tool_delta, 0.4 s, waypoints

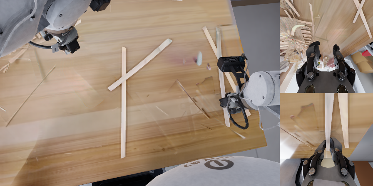R 415 845 123, -1 100 0, 99 1 11, 12. L -55 700 239, 0 100 0, 67 0 -75, 40. Camera 857, 18 97 17, 98 -18 0

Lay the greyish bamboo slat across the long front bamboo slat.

R500500492500500497488 L500500500500500500501
